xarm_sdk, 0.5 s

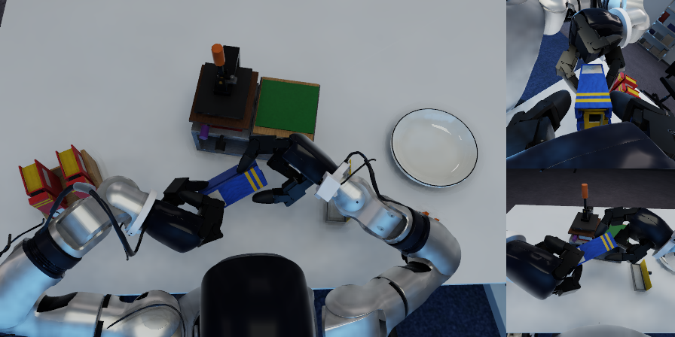R 209 0 247, -34 89 -31, 75 46 48, 39, tips -14 60 130, -15 108 128, -49 43 59. L 197 62 212, 71 -55 -44, -70 -52 -48, 31, tips 8 62 127, 9 102 134, 46 40 57. Camera 1 0 849, 36 -1 -93, -2 -100 0
right.set_servo_cartesian([208.7, -0.5, 247.2, 122.9, -54.8, 173.1])
right.set_gripper_position(342)
right.move_thumb(-13.9, 59.9, 130.2)
right.move_index(-15.3, 107.7, 127.8)
right.move_middle(-49.1, 43.1, 59.4)
left.set_servo_cartesian([197.0, 61.6, 211.7, -132.4, -48.9, -93.1])
left.set_gripper_position(275)
left.move_thumb(7.9, 61.7, 126.8)
left.move_index(9.3, 101.9, 133.8)
left.move_middle(45.7, 40.0, 57.4)

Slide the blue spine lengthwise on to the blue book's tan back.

right.set_servo_cartesian([218.6, -32.5, 265.4, 120.6, -52.9, 174.2])
right.set_gripper_position(490)
right.move_thumb(-14.9, 53.3, 130.8)
right.move_index(-16.6, 112.6, 128.3)
left.set_servo_cartesian([196.7, 61.5, 211.7, -132.6, -48.9, -93.0])
left.set_gripper_position(0)
left.move_thumb(7.7, 62.3, 126.6)
left.move_index(9.4, 102.4, 133.9)
